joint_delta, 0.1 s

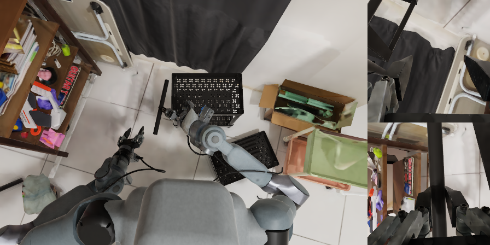R joints -49 61 -20 118 108 -10 42, 404 121 361, 47 71 -53, -7 -57 -82, 17. L joints 116 -28 -23 -138 110 8 37, 317 227 327, 78 -14 -61, -11 93 -35, 60. Camera 108 9 1445, 22 1 -98, 6 -100 0

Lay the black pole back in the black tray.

R449448509562470533479483 L435442578531546489544504
